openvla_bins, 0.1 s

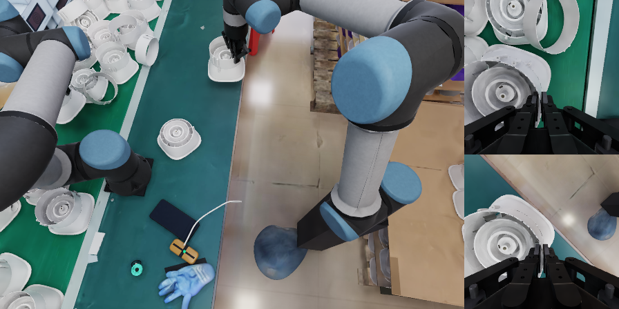R 13 -334 953, 1 43 90, 62 71 -34, 3. L -548 -212 903, 0 43 90, 99 11 -5, 4. Camera 1205, 0 -42 -91

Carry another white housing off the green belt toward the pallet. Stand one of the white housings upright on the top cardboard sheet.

130 125 125 128 128 128 0 128 126 124 128 128 128 1
